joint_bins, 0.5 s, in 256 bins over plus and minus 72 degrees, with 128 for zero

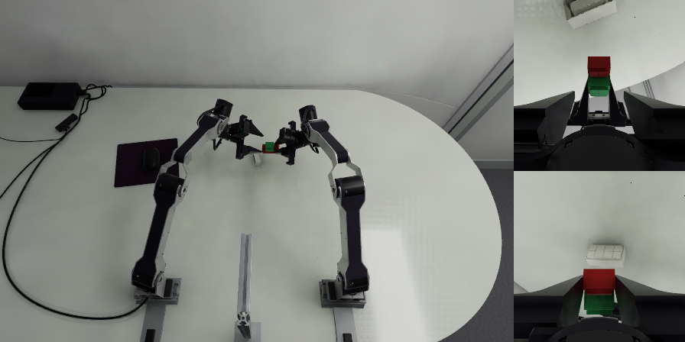R joints 11 135 107 -38 -35 -72, 505 -88 100, 22 62 -75, -97 6 -23, 31. L joints -19 144 124 -38 49 66, 501 -25 136, 8 -83 -56, 97 -6 23, 62. Camera -163 -13 1029, 52 0 -85, 2 -100 1

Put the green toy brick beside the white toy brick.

128 128 128 128 128 128 40 127 130 129 130 128 127 178
